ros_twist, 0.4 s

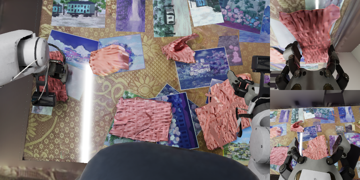R 462 -238 206, 82 13 -56, 15 -99 0, 121. L 387 355 14, 0 0 -100, -15 99 0, 92. Camera 179 28 1029, 21 4 -98, 20 -98 0

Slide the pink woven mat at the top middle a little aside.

right_twist: {linear: {x: 0.000, y: 0.000, z: 0.000}, angular: {x: 0.00, y: 0.00, z: 0.00}}
right_gripper: {position: 0.121}
left_twist: {linear: {x: 0.010, y: 0.010, z: -0.001}, angular: {x: 0.00, y: -0.01, z: -0.18}}
left_gripper: {position: 0.090}
